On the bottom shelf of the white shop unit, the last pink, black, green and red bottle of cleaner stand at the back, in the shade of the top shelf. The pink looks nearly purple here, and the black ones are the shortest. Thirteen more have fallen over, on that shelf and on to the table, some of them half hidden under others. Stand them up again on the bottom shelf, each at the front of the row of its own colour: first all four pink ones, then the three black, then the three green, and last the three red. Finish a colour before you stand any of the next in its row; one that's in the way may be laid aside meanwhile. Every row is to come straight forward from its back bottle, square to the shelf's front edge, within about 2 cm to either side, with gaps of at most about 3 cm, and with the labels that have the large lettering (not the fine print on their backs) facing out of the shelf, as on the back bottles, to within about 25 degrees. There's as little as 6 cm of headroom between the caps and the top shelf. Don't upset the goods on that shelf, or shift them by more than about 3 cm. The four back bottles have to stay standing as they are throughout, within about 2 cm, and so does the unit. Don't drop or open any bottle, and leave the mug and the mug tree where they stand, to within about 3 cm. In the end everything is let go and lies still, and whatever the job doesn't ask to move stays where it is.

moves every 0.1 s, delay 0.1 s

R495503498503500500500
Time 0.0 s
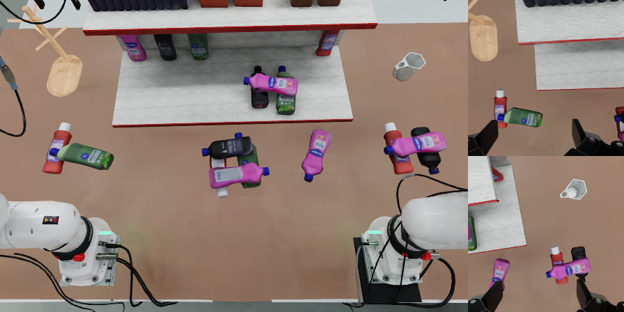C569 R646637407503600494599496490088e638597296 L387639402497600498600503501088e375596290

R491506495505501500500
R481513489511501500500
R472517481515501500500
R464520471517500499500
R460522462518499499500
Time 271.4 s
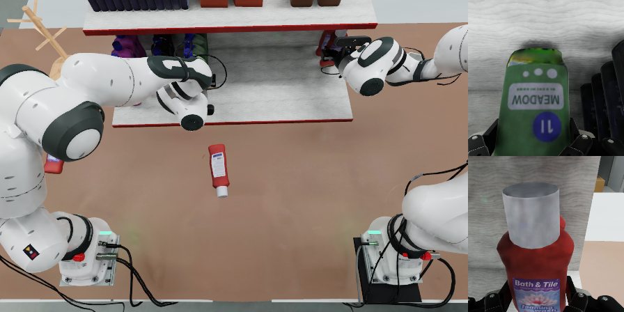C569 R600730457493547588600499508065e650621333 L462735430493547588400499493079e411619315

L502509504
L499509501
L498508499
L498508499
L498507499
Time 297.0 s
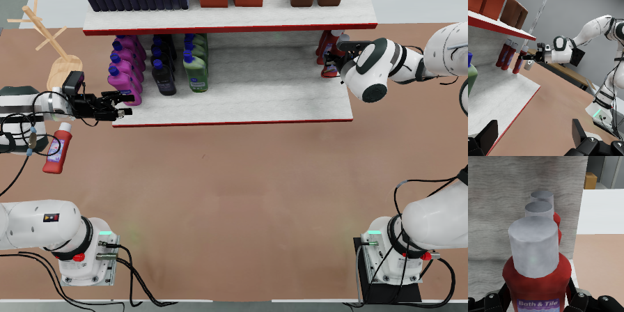C569 R599723446497549587600500504065e632609321 L419696366597518515522449417088e369594277

R507498500 L454513475484493512500
R505502498 L454513475485492513500
R500503497e511501501 L455514476485492513500
R496502496e512501502 L455514476486491513500e514502461
R498502497 L455515476487491513500e516502463
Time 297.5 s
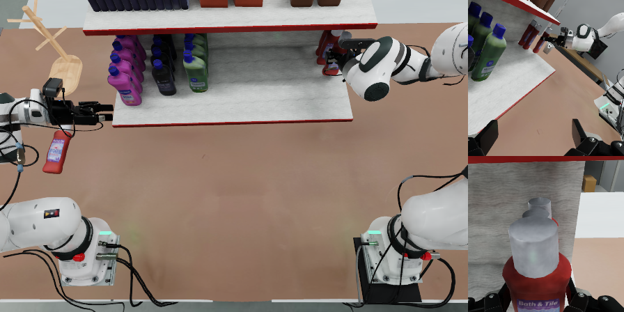C569 R601722446497548588600500503065e636609321 L403700362593532520536440428088e369593268

R502501499 L455516476487491514500
R503500500 L456518476487491515500
L457518477487491516500
R498498501e511502501 L458519478488491516500
R498498501e513502502 L458519478489490516500
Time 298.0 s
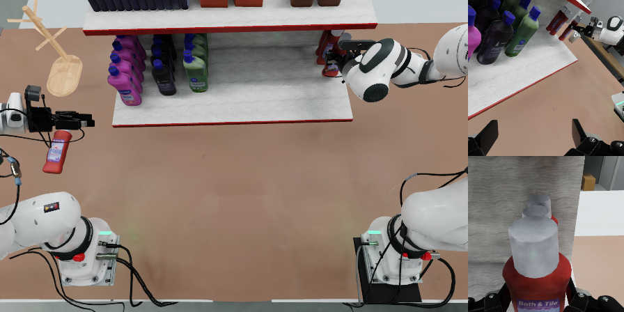C569 R601723446498548587600500503065e639609322 L384706357583549525554438443088e373594260

L457519478490490516500
R503502500 L457520478490490516500
R502503500 L457520478490490516500
R498501500 L457521479491489516500
R496499500 L457521479491489516500
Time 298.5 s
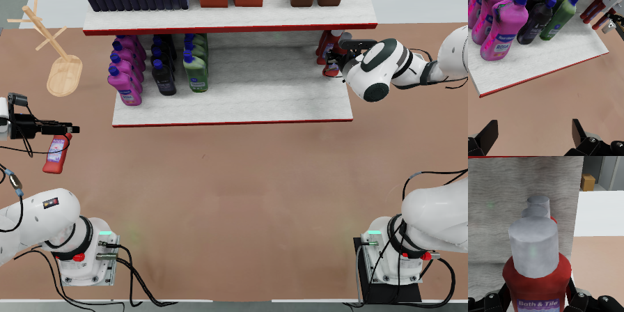C569 R602723446498549587600500502065e642610322 L369712354571563530569443456088e376595256

R497498500e509502501 L458521479492489517500
Re511502501 L458521479492490517500
L458521479493490517500
R504502500 L458522479494490516500
R503503500 L458522480495490516500
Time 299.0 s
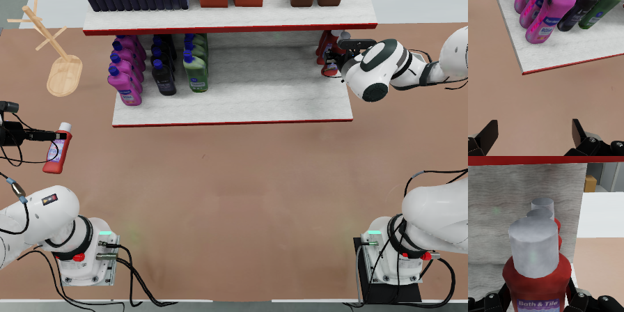C569 R601722446498548588600500503065e644610322 L350720350553578534585455471088e380595254

L458523480495490516500
R497499500 L459524481495490516500
R497498500 L459524481495490516500
R498498500e507501500 L459526482495491515500
Re508502500 L460528483495491514500
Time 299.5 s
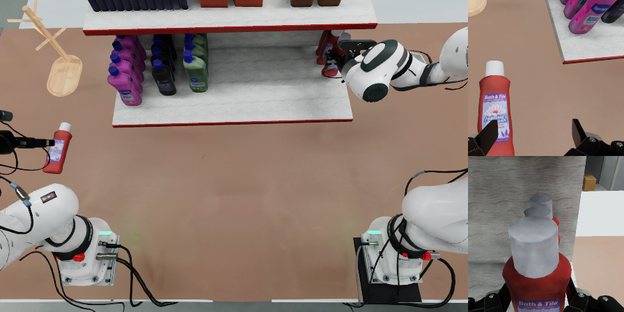C569 R601723446498548587600500503065e645611323 L336726347534586539594470483088e381595255

L472523486496495510500
R503502500 L475525489496496509500
R502502500 L477526491497496508500
L478527493498496508500
R498500500 L485524494497498506500
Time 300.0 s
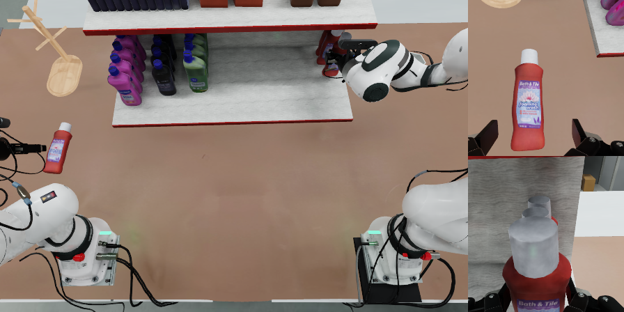C569 R601723446498549587600500503065e647611323 L323732344517590541598484494088e378594259

R498499500 L493524497497500504500
L498522500497501502500
L500520502498502502500
Re506501500 L499519503498502501500
Re507502501 L498517503
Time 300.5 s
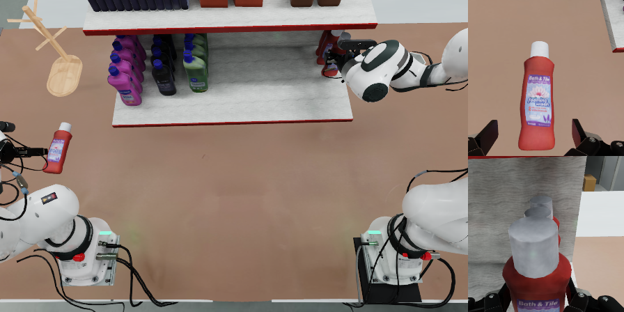C569 R601723446498548588600500503065e647611323 L322738343514591540599486496088e373593265

L497517504
R501502499 L497516504
L497516504
L497513502498502502500
L497510501498502502500
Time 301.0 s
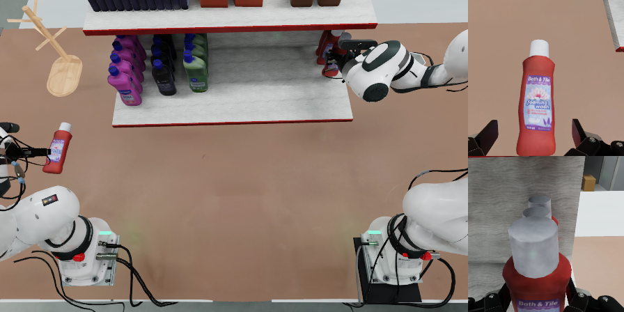C569 R601723446498549587600500503065e649612323 L322741345514591540599486496088e370593269

L497508500
L497506500
L497506500
L497506500
L498506500
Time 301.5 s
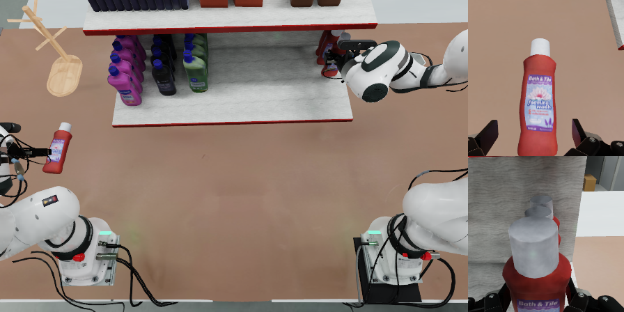C569 R601723446498548587600500503065e649612323 L322742345514591539599487496088e369593270

L499505500
L499503500
hold
hold
hold
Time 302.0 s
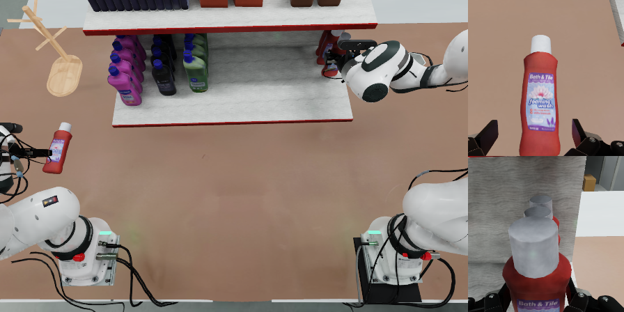C569 R601723446498548587600500503065e649612323 L321744345514592538599488495088e368593273

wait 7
R499501507 L498503502
R497503514 L496508504
R497506518 L497517508
R496509522 L498526510
R495512522 L499532511
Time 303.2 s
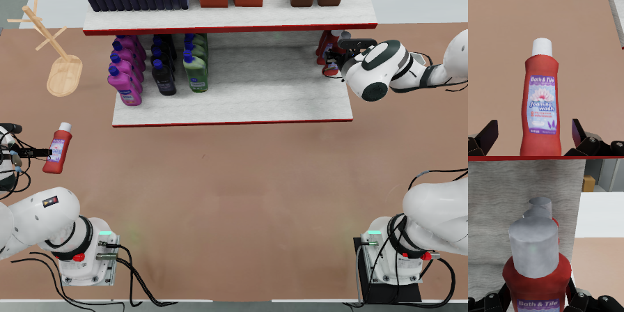C569 R601722447498548588600499502065e649612324 L321744346513590541599488495088e367594274

R495514522 L499536511497501500500
R494515519 L498535511497501500500
R493515517 L498532510497501500500
R493512513 L497524507497501500500
R494510511 L498521507
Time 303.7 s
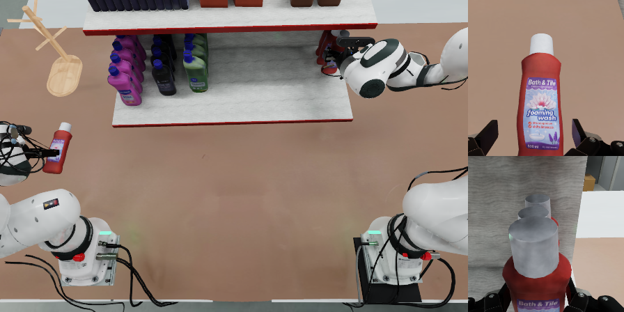C569 R601725451499548587600499502065e651616327 L322753349513590540599488494088e361596287

R495509509 L500518507
R495507508 L501514506
R494507509e503511510 L502514506
R493507511e504512511 L503514506
R493507510 L503512505
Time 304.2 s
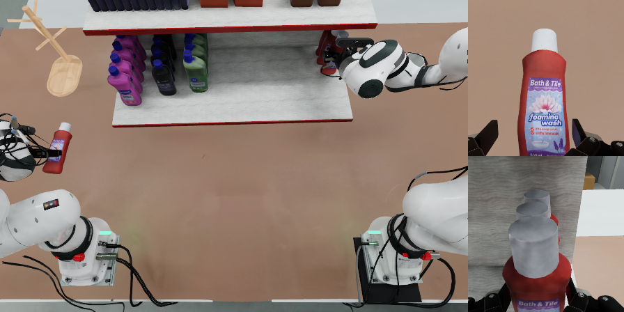C569 R601727452499549587600499502065e652617329 L321757351513591540599488495088e358598293

R495506507 L506511504
R497506504 L508510504
R498504502 L510509503
R499504502 L508508503
R498504502 L506508502
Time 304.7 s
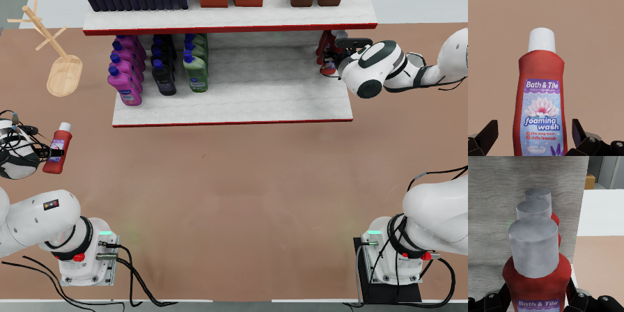C569 R601728452499549587600499502065e652618330 L323759351513591540599488494088e358599295

R498504502 L503507501
R497504502 L502507501
R497504502 L502507501
R497504502 L502507501
R497503502 L502506501
R497502503 L501505501
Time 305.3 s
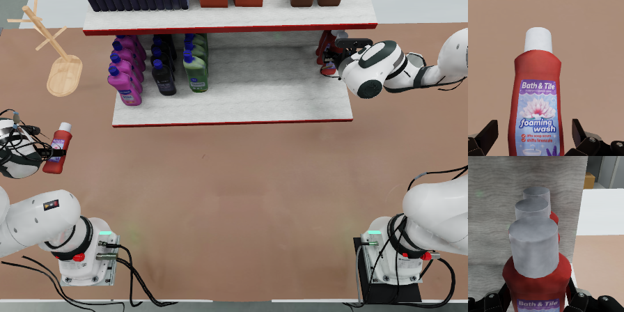C569 R601729452499549587600499502065e652618330 L324760352514591539599488494088e358599297

R498501503 L500503500
R498499503 L499501500
R499499503
R499499502 L499498500
L499497500
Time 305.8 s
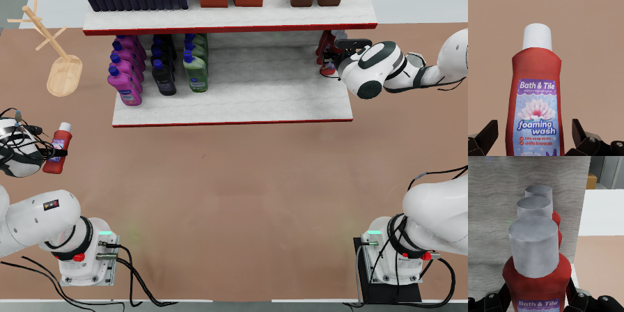C569 R601729453498548587600499503065e653619330 L324761352514591538599488494088e357600298

L499498500
L500498500
L500498500
L500498500
L500498500
R500500499500500500524 L500498500
R500499499500500500524 L500498500
R500499499500500500524
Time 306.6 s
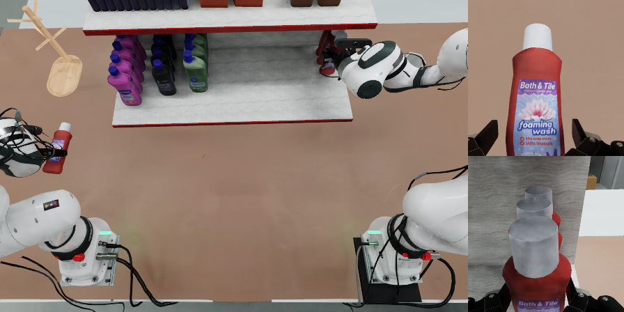C569 R601729453498548588600500503073e653619330 L324761352514591538599488494088e357600298

R500500499500500500516
R501503493499501500500
R502504489498501499500 L501499500
R503505484497501499500 L501499501500500500460
R505505480496501498500 L501499501500500500460
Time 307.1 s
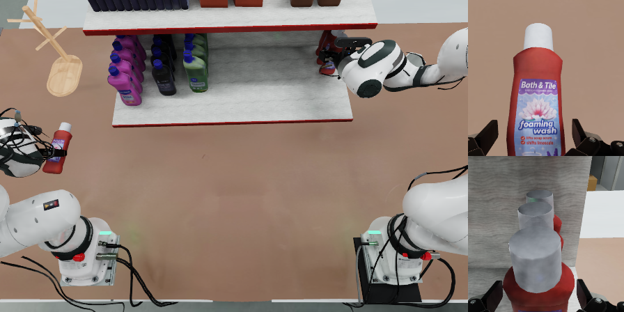C569 R600728454498548588600500503089e653619330 L324761352514591538599488494087e357600298

R506499472496502498500 L501499501500500500460
R508491465497502498500 L501500501500500500460
R509482457499508500500e487466465 L501493500500500500460
R510475451500514501500e479460457 L501487500500500500460
R510471448501520501500 L501473500500500500460
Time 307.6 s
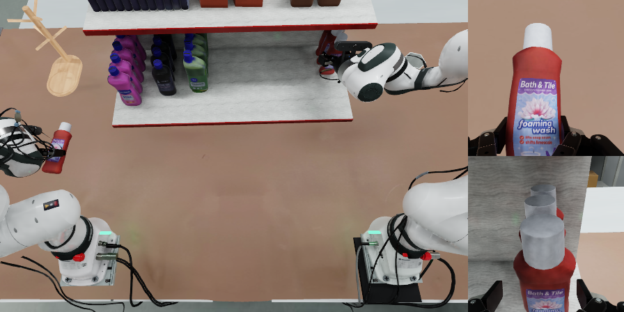C569 R599727448498549587600502501089e651616327 L324761352514591538599488494063e358599297

R510470446501523500500 L501460499
R511469446500523498500 L513453499500503497490
R513467447500521497500 L525450498500506494490
R513465448499517496500 L537453497500508490490
R512464450498513494500 L545458497500509488490
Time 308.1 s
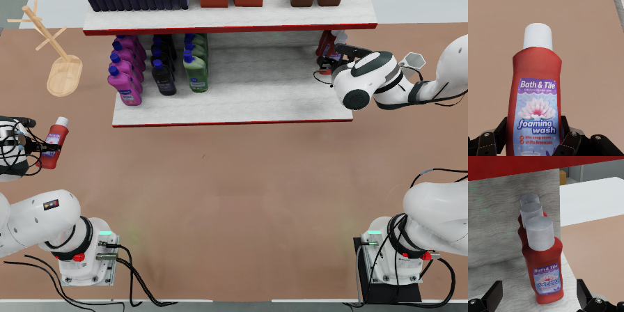C569 R597717431517551584597506476089e641604311 L326749354519592535598485488063e363596285

R511464451497509492500 L547462496500510488490
R508464451495505491500 L548466496499510488490
R505463452494502490500 L547467497499510489490
R503461454494499489500 L547468498499510489490
R500459455494496488500 L546468499499510489490
